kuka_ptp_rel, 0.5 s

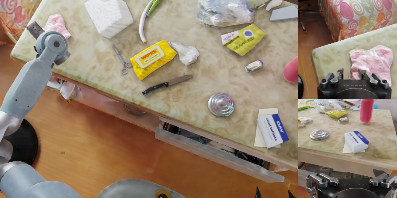R joints -112 78 71 136 18 -31 -38, 296 -324 87, 79 23 -57, 27 -96 -1, 104. L joints 32 -29 -8 -80 -113 16 -75, 510 664 51, 28 54 -79, 91 -41 4, 36. Camera 130 56 1120, 28 11 -95, 37 -93 0

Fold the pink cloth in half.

L: PTP_REL {A1 -2.19, A2 0.35, A3 3.71, A4 2.16, A5 -0.60, A6 -1.51, A7 1.65}
L: GRIP(35.3)
